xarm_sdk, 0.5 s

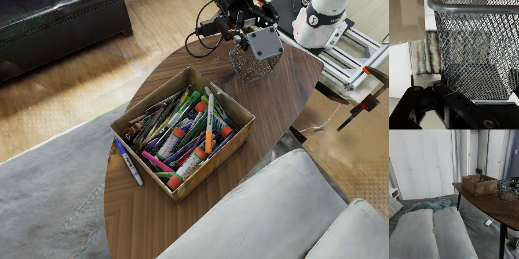R 434 41 136, 35 94 -4, -94 35 0, 76. Camera 848 274 581, -30 -34 -89, -74 67 -1
arm.set_servo_cartesian([434.5, 41.4, 136.1, 179.7, 87.6, -110.8])
arm.set_gripper_position(735)

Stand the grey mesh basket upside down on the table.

arm.set_servo_cartesian([437.8, 42.1, 136.7, 181.6, 87.7, -108.3])
arm.set_gripper_position(353)
